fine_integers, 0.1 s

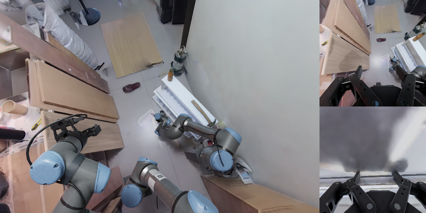R 549 -170 6, 12 -41 -90, 96 28 0, 88. L 376 335 1185, 48 2 -88, 0 -100 -2, 87. Camera 188 39 1847, 26 -9 -96, -33 -94 0
54940,-17005,569,16603,22104,-3804,8752,37570,33512,118524,-30238,138,-7686,8737

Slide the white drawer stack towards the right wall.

55160,-17587,680,16679,21902,-3907,8739,37571,33512,118526,-30237,138,-7687,8742
